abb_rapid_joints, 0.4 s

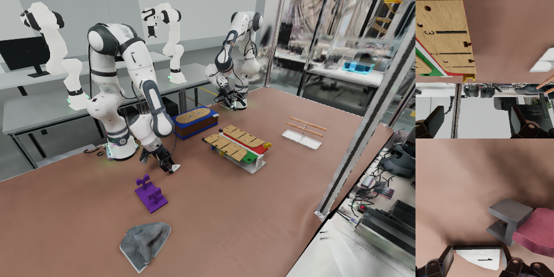R joints 45 9 -15 -159 132 164 26, 308 -365 13, 25 35 -90, -82 58 0, 65. L joints -68 -5 -3 -146 79 124 48, 336 144 239, 84 7 -53, -7 100 1, 85. Camera 1050 -716 775, -63 52 -58, 64 77 0
T_ROB_R: MoveAbsJ [45.2,9.1,-14.9,-159.0,132.1,163.8,26.3], vmax, fine, tool0;
T_ROB_R: g_MoveTo 65.4;
T_ROB_L: MoveAbsJ [-67.5,-5.3,-2.6,-145.7,78.8,123.7,47.6], vmax, fine, tool0;
T_ROB_L: g_MoveTo 85.0;

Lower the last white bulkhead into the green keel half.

T_ROB_R: MoveAbsJ [45.9,-0.8,-12.7,-159.8,109.5,167.0,43.0], vmax, fine, tool0;
T_ROB_R: g_MoveTo 54.5;
